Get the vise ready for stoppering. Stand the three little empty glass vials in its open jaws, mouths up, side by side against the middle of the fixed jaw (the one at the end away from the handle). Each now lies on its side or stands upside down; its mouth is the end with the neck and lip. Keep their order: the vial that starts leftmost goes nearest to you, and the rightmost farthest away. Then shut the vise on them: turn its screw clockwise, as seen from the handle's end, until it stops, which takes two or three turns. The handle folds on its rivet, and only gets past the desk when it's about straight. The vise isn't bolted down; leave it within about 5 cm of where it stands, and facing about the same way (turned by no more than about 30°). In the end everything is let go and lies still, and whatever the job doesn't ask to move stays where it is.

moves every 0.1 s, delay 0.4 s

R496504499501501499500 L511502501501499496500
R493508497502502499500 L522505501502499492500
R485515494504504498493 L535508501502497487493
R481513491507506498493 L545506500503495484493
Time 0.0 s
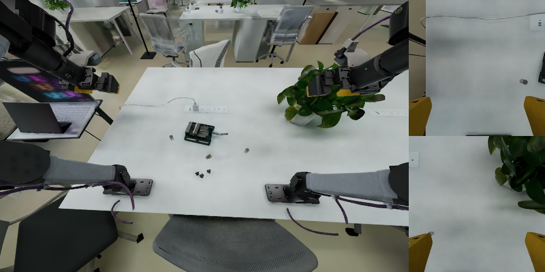C557 R600566333500589546600500500093 L403566341503589545600499494093

R482509491509507498500 L544501501505494483500
R484509493511509498493 L545500501505492482495
R483514494511510498493 L546501502505491480495
R482517494510510498500 L546502502505491480500
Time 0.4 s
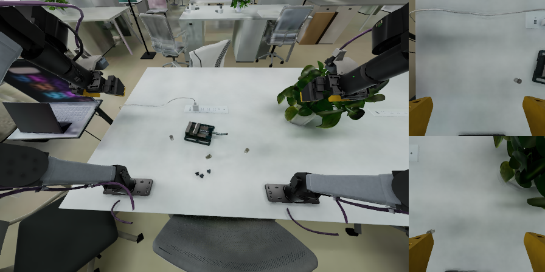C557 R595573331500590544600500501087 L411571341509590542600492496087

R482516494511512499494 L546502503505490480494
R484515495512513499494 L547501505505489479494
R485515495512513499500 L545499506506489480500
R486514495512514500494 L546499507506489479495
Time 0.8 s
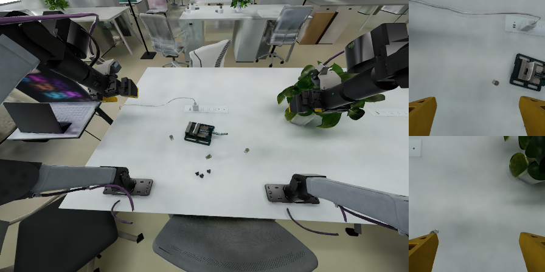C557 R586580326502588548600498499080 L424574340520588544597478501082

R486514496512514500494 L546498507506489479495
R488512496512514500500 L543497507507489480500
R489513496511514500495 L543496508507489480494
R489514496511514500495 L544495509507489479494
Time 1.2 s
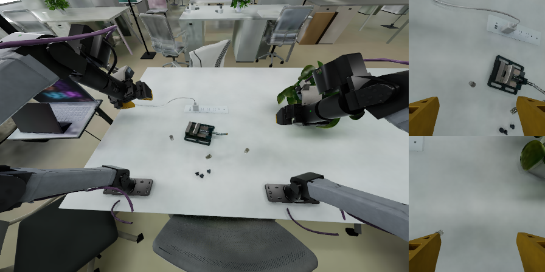C557 R578589322506585552600496495072 L438578340529583547592463509075

R490514497511514499500 L542494510507489480500
R490514496511513499494 L542495510506489480495
R490513497511513499494 L542495511506488480495
R490514497511513499500 L544497511506488480500
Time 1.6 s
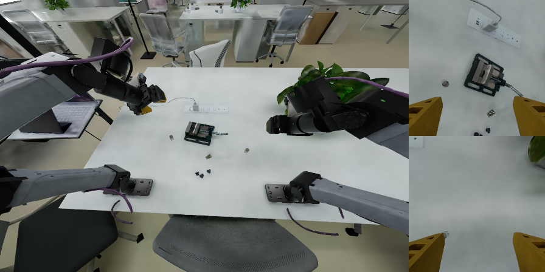C557 R571596319510583556599495491065 L452582339540577549584448514067

R489515496512512499495 L545497511506488479495
R489515495512512499495 L546498512506488479495
R490513496512511500500 L542497512505488480500
R490514496512511500495 L543496512506488479495
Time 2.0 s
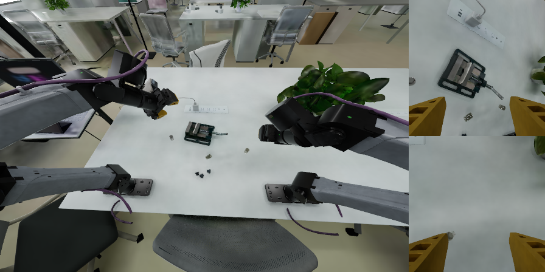C557 R565603315514579559599494486059 L465585338548570553573435519063

R490515495511510500495 L545495511506488478495
R490515495510509500500 L542495510506489479500
R493517496509509500500 L543494510505488478494
R494518496508508501500 L543493510505488477494
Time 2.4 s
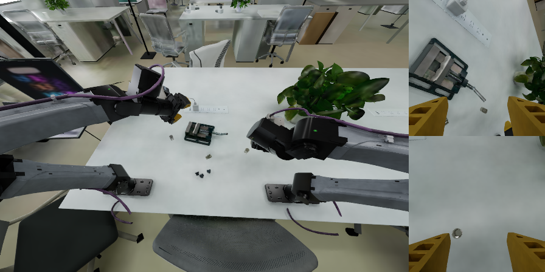C557 R559609312517576563598494481052 L479589338554561557560424524056

R496518497507507500500 L542493509505489478500
R500516501506505500500 L538491508505490479495
R504512505506504499500 L533488509505490480500
R507509506506503498500 L529486508505491482500
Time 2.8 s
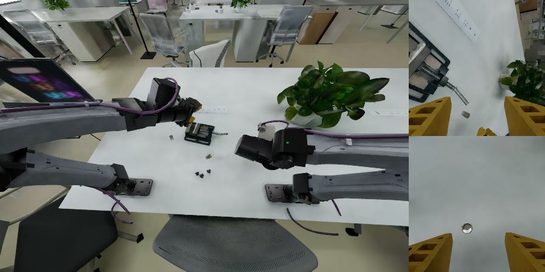C557 R554617309520573565597495476050 L492592339559552562546415527048

R507506507506503497500 L524487507505492484500
R508504507505503497500 L520486506505493486500
R508501506505502497500 L515485506504494488500
R507499506505502497500 L512488505503496491500
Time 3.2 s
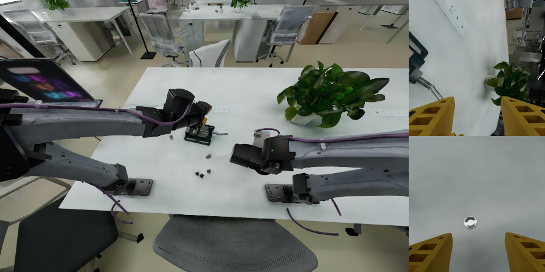C557 R552623308521573565596497473050 L503594339562542567531409528044

R506499506505502498500 L510491504503497493500
R505498506505502498500 L511494502502497494500
R504498506505502498500 L512496501502498495500
R504499506505502498500 L512496501502498495500
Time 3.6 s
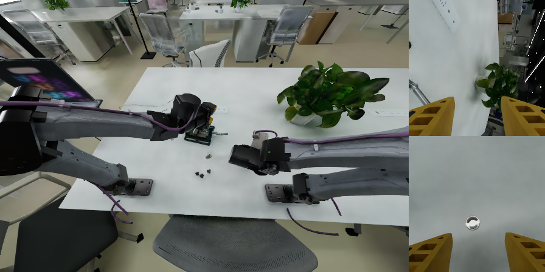C557 R552625309520573565596498472050 L507594340562536570523407529044

R505498506504502498500 L510494502502498495500
R507497505504502498500 L508491502502498495500
R509497505504502496500 L507489503503498495500
R510497504504502496500 L506489503503498496500
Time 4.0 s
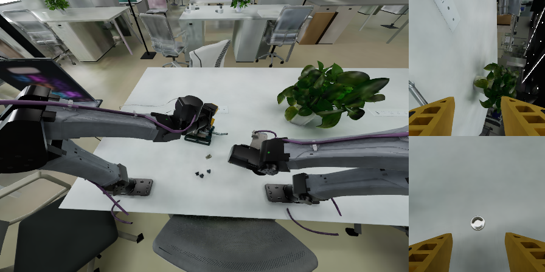C557 R550625310518573566596501472050 L509596339562536570521407529044

R510498504503502495500 L506489503503498496500
R510498503503502495500 L506490502503498496500
R511498503503502495500 L506490502503499496500
R510497503503501495500 L506490502503499497500
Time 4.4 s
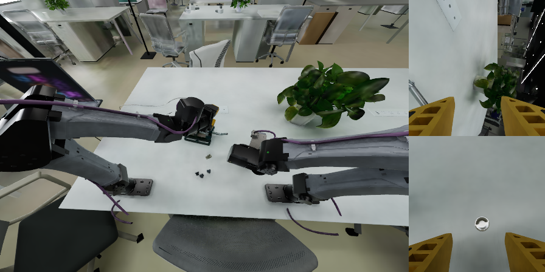C557 R549625310517573567596503472050 L510596339562536570520407530044

R510497503503501495500 L506491503503499497500
R510497503503501495500 L505491503503499497500
R510497503503501495500 L505491503503499497500
R510497503503501495500 L505491503503499497500
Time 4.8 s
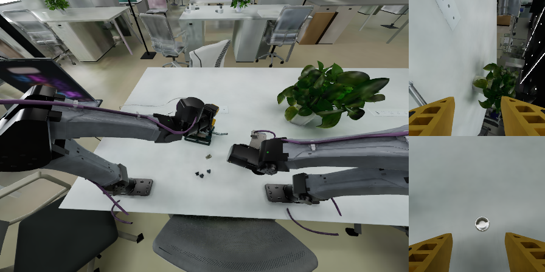C557 R549625310517573567596503472050 L510596339562535570519406530044

R510497503503501496500 L505491502503499497500
R509498502502501496500 L505491502503499497500
R506498501502501497500 L505492502502499497500
R504498500 L505493502502499498500
R504498500 L505493502
R504499500 L505493502502499498500
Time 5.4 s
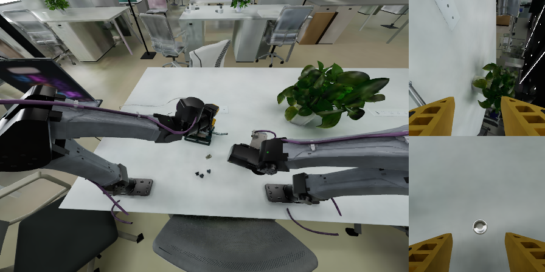C557 R551625311519571568596502471050 L510595339562534570519406529044

R504499499 L504492502502499498500
R504499499 L504492502502499498500
R504499499 L504492502502499498500
R504499499 L505492502502499498500
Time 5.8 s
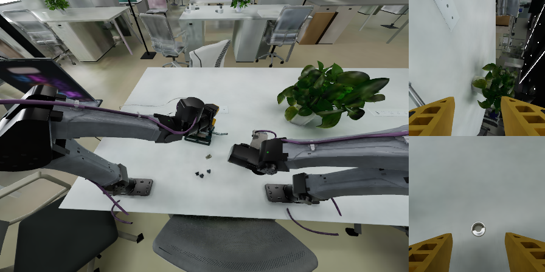C557 R551625311519570569596502471050 L510596339562534571519406529044

R503499499 L504492502502499498500
R503500499 L504492501502499498500
R503500499 L504492501502499498500
R503500499 L504492501502500498500
R502500499 L504492502502500497500
R502500499 L504492502502500497500
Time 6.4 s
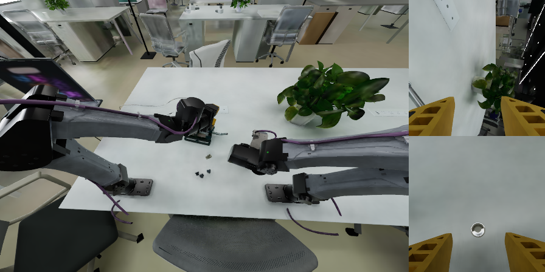C557 R551625311520570569596502471050 L510596340562534571519406529044

R502500499 L504493502
R502500499 L503494501
R502500499 L503494501
R502500499 L503495501
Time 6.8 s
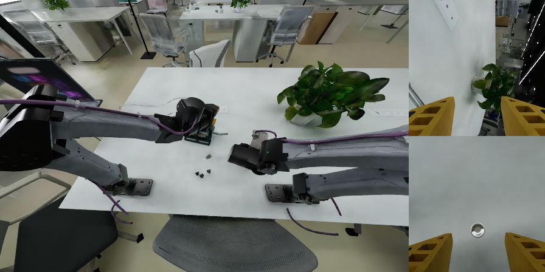C557 R551624311520570569596502471050 L510595339562534571518406529044

L503495501
L503495501
L503495501
L503495501
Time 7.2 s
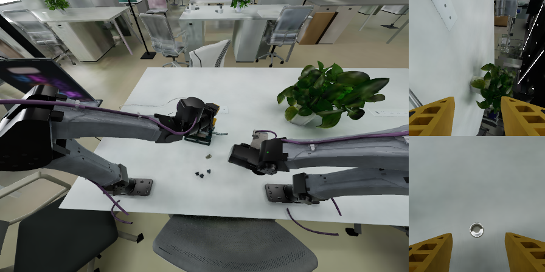C557 R551624311520570569596501471050 L510595340562533571518406529044

R500503500499500500500 L503495501
R499506500 L503495501
R499511501498500501500 L502496501
R499516503 L502496501
R497519505 L501497501
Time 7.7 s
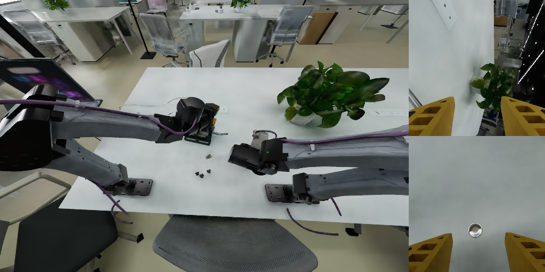C557 R552624311521570569596500471050 L511595340562533571517406528044

R493520507499499503500 L501497500
R491516506499498504500 L501497500
R490513506499498504500 L501497500
R490511505499498505500 L501497500
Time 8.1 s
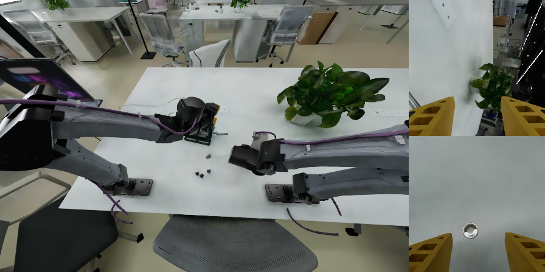C557 R554628311523570568595498469050 L511594340562532571517405528044

R491512505498498504500 L501498500
R492512504498498503500 L501497500
R492511503498498503500 L501498500
R492511503498498503500
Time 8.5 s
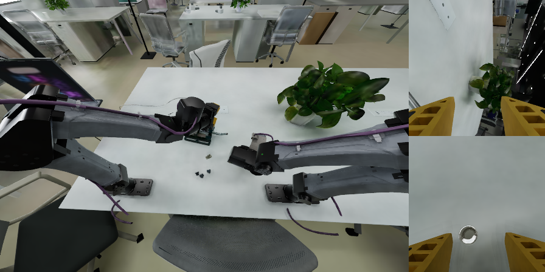C557 R553632313523570568595498469050 L511594340562532571517405528044

R494507503499498503500
R494504504500498502500
R494502503
R494502503
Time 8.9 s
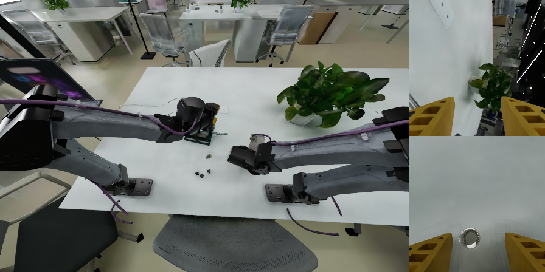C557 R553634313523570568595498469050 L511594340562532571516405528044

R494502503
R495502503
R495502502
R495502502
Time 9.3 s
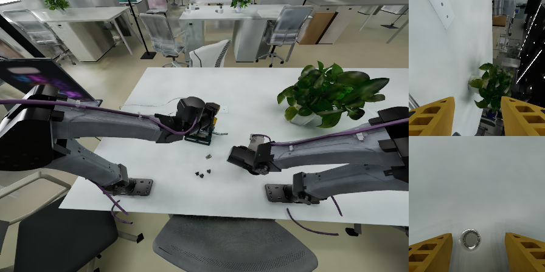C557 R553635314523570568595498470050 L511594340562532572516405528044

R495502502
R495502502
R495502502
R496502502
R497501501
R498501500
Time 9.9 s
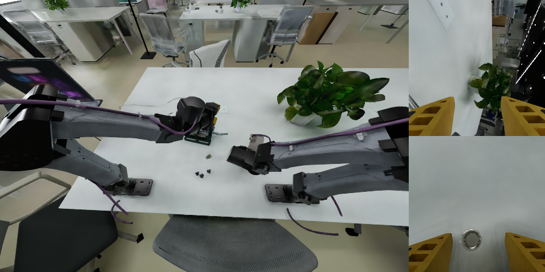C557 R553635314523570568595499470050 L511594340562531572516405528044

hold
hold
hold
hold
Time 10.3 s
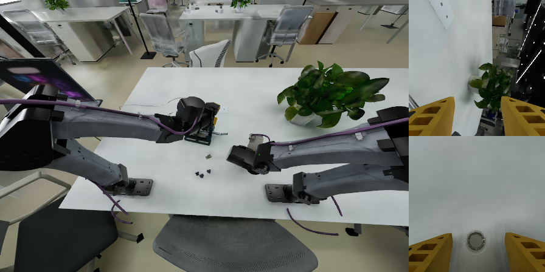C557 R552635314522569569596499471050 L511594340562531572516405528044

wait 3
R500501499499500501495
R500501500499500501495
R500501500500500500492
R500500500500500500492
R500500500500500500492
R500500500500500500492
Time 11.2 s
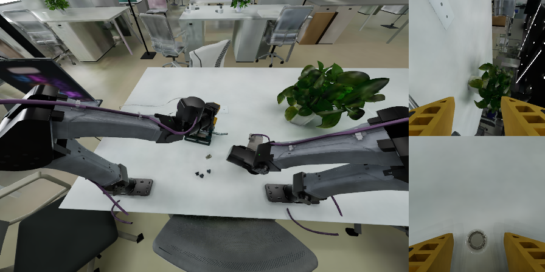C557 R552635314521570568596500471046 L511594340562531572516405528044

R500500500500500500492
R500500500500500500492
R500500500500500500492
R500500500500500500492
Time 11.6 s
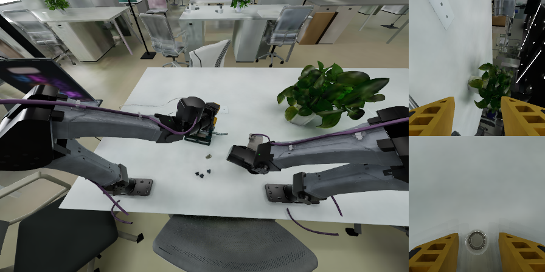C557 R552635314521570568596500471034 L511594340562531572516405528044

R500500500500500500492
R500500500500500500492
R500500500500500500492
R500500500500500500495
